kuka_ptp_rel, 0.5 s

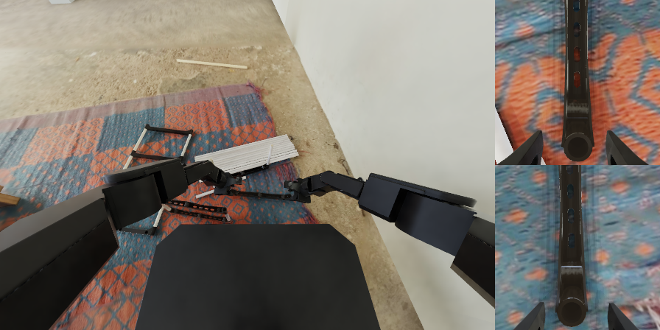R joints -32 28 75 -48 -11 37 4, 466 -184 43, 6 44 -90, 99 -13 0, 43. L joints 39 -14 -81 34 2 -43 3, 491 102 41, -5 -43 -90, -99 10 1, 44. Torso joints 317. Base. Camera 217 24 771, 49 0 -87, 0 -100 0

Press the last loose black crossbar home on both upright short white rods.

R: PTP_REL {A1 0.00, A2 -1.96, A3 0.87, A4 4.02, A5 1.22, A6 -0.37, A7 -2.54}
R: GRIP(42.7)
L: PTP_REL {A1 0.00, A2 2.75, A3 -1.44, A4 -5.82, A5 -1.60, A6 1.03, A7 3.80}
L: GRIP(43.3)
